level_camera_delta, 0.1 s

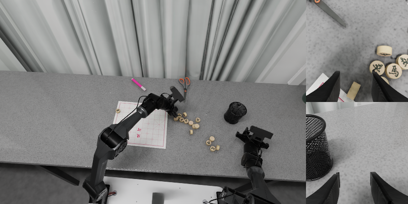R 501 826 387, 39 43 81, 90 0 -44, 38. L 119 835 534, 46 81 36, 52 8 -85, 36. Camera 905, 0 82 57, 100 0 0

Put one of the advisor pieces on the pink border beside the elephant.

R500500500500500500499 L600498420500540500499
